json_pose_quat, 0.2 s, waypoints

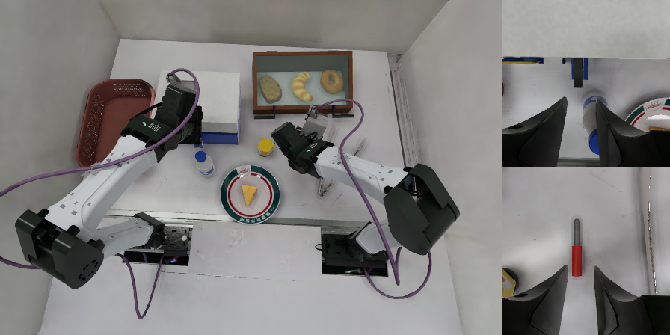R 303 -139 66, 66 -26 -71, -35 -94 1, 29. L 293 203 171, 61 -1 -80, 1 -100 2, 29. Camera -26 25 839, 31 0 -95, 5 -100 2
{"right": {"position": [0.303, -0.139, 0.066], "rotation": [0.072, 0.909, -0.165, 0.377], "gripper": 0.029}, "left": {"position": [0.293, 0.203, 0.171], "rotation": [0.006, 0.948, 0.007, 0.319], "gripper": 0.029}}

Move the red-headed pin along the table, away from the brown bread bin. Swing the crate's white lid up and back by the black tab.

{"right": {"position": [0.304, -0.133, 0.066], "rotation": [0.064, 0.906, -0.166, 0.383]}, "left": {"position": [0.299, 0.207, 0.170], "rotation": [0.000, 0.944, 0.007, 0.330]}}
